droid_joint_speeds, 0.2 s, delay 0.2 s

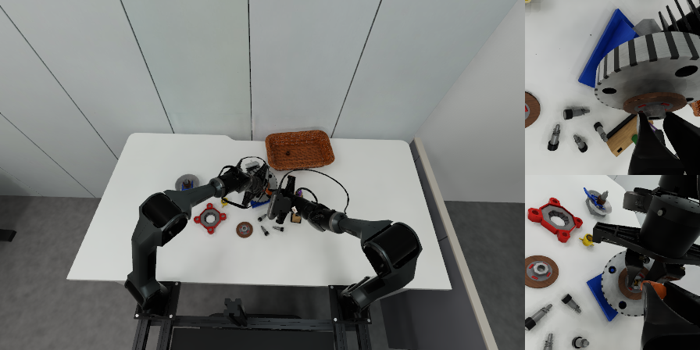R joints 32 93 -36 -22 -28 -35, 325 -50 177, 59 65 -49, 76 -22 61, 15. L joints -41 117 -80 4 26 -102, 377 -19 122, 35 -35 -87, 74 -46 49, 22. Camera -117 -13 1014, 52 -1 -85, 2 -100 2

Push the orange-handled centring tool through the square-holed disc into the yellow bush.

[-0.02, 0.06, -0.02, -0.02, -0.03, 0.02, 1.00, 0.04, 0.04, 0.03, -0.13, -0.12, 0.18, 1.00]
